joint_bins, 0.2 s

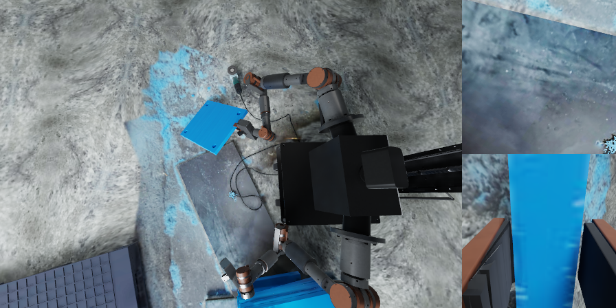R joints -55 62 15 -117 -7 121 20, 389 -378 291, 64 -46 -61, 50 -36 79, 26. L joints -115 -107 75 -120 23 121 -24, 467 440 360, 29 -1 -96, 58 -80 19, 72. Camera 444 62 1497, -1 -21 -98, -100 3 0

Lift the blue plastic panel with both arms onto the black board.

133 136 128 134 133 134 130 0 128 128 128 128 128 128 128 252
